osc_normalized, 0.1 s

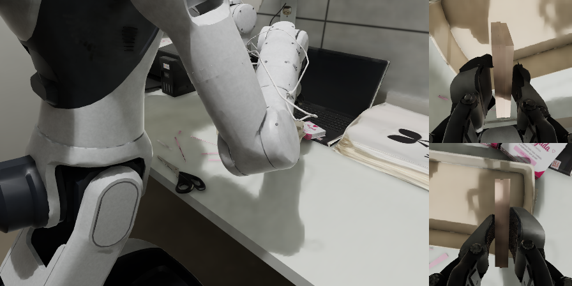R 452 -150 121, 50 19 -85, 35 -94 -1, 14. L 419 -5 116, 8 -11 -99, -7 -99 11, 16. Camera -298 -645 492, 60 64 -48, 73 -68 0

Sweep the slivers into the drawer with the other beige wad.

[-0.003, -0.070, 0.003, -0.008, 0.003, 0.069, 0.87, -0.058, 0.063, -0.004, 0.015, 0.004, -0.027, 0.85]
